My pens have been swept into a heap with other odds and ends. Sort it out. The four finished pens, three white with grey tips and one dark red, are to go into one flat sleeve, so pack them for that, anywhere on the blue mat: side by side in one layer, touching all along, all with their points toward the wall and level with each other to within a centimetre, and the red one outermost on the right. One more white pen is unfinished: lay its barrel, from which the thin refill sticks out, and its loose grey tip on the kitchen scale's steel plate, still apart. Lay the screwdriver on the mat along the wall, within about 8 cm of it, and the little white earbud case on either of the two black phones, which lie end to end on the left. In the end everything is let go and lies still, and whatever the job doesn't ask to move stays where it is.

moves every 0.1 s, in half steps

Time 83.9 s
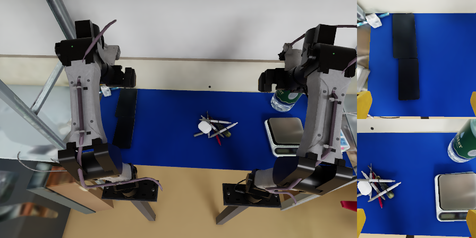C558 R580629360501587549600500497094 L445632368504588547600498496094

R484518505496486500460 L484506493498494500500
R470536509490474500460 L467512487496488500500
R459550514488462499460 L445520478494480502500
R451554518488456499474 L433524471494478502500
R457544516490460500486 L439518471496482504500
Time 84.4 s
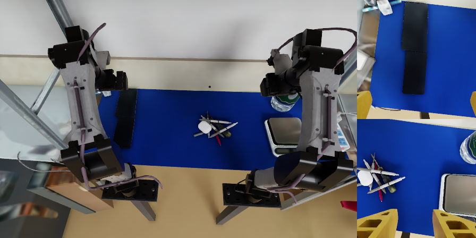C558 R575637361495590542599500512030 L436637365499591542600497509094

R459542514490460500500 L439514471498482504500
R457542516492460498500 L435512469500480506500
R457544514492460498500 L435514471498480506500
R453550514490456498500 L459506482500490506500
R447558516488450497500 L482496493502498506500
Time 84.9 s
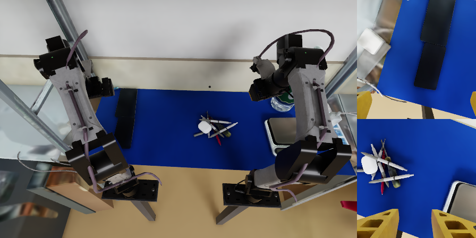C558 R568646364488593534594499535029 L425641359493592538597498523094

R441564517486446495500 L494494498504502504500
R441568517486444495500 L496492498504502504500
R443566517488444493500 L496492498504502504500
R443566515488444493500 L498492500504502504500
R443566515488442491500 L498494500
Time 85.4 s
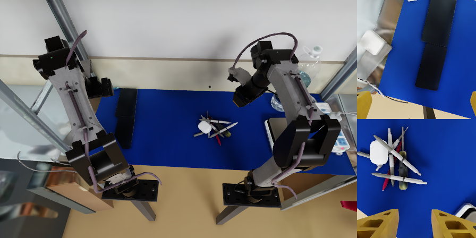C558 R556659368484597519577501564029 L424641359492592539598499522094

R447566514487444489500 L500494498
R449568514489444486500
R451568514491444486500
R452570512491444484500
R454572512491444484500
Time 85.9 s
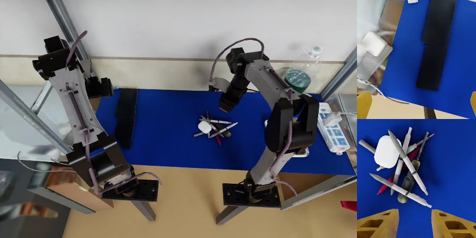C558 R545672371487599506550501587029 L424640359492591540598500522094

R470552507493460488500
R480550503496464492500
R484548505500468494500
R482552501498468494500
R484550497496470494500
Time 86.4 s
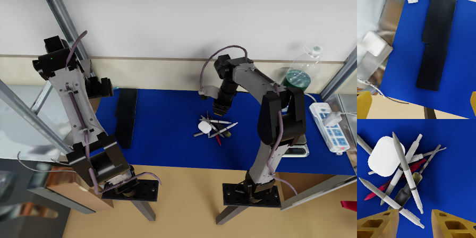C558 R541682373491600503531500595029 L424640359492591540598500522094

R490536496496478494500
R494530496498476496500
R496530496498474498500
R496530494498472498500
R496530494496472498500
